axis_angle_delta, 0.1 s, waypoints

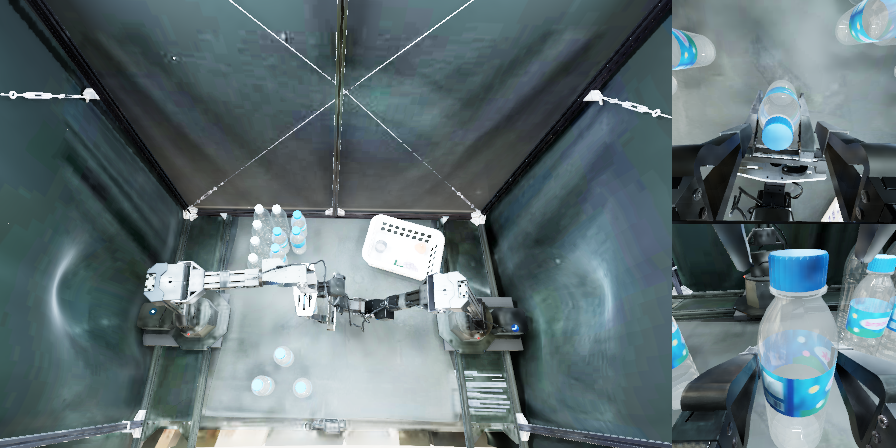R 31 98 119, 6 100 -2, 100 -6 0, 49. L 37 90 199, -1 0 -100, 100 3 -1, 57. Camera -230 13 1252, 45 -1 -90, 1 -100 2

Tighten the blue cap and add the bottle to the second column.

right position: 0.0 0.0 0.2; rotation: 0.88 -0.42 -0.22 0.3; gripper: 2.8
left position: -0.3 -0.1 -0.3; rotation: 0.33 -0.22 -0.92 1.4; gripper: 5.8
